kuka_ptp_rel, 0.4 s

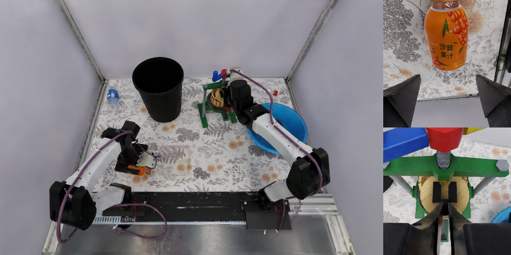R joints 27 83 69 -10 16 6, 411 -138 257, 90 16 -40, 19 -98 3, 10. L joints -15 64 46 -72 3 86, 157 294 101, -1 -5 -100, -98 19 0, 80. Camera -177 8 961, 51 1 -86, 1 -100 -1

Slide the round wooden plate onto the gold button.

R: PTP_REL {A1 -0.07, A2 0.15, A3 0.12, A4 -0.02, A5 -0.09, A6 -0.11}
R: GRIP(0.0)
L: GRIP(80.3)
